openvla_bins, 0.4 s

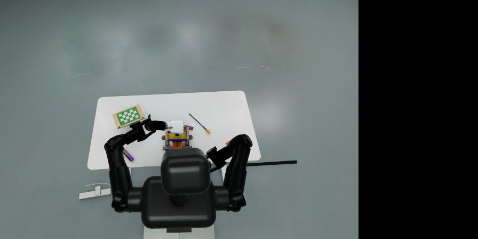R -12 244 1242, 0 22 98, -100 2 -1, 18, tips -45 124 183, -48 166 202, -49 123 148, -68 130 138, -88 137 128. L -14 86 1290, 1 46 89, 100 -2 0, 23, tips 36 112 189, 39 173 200, 43 125 148, 65 130 140, 85 134 133. Camera 1309, 0 -47 -88

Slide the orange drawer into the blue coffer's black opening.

127 126 127 128 128 128 0 128 128 128 128 128 128 128 128 128 128 128 128 128 128 128 128 128 128 128 128 128 0 128 128 128 128 128 128 128 128 128 128 128 128 128 128 128
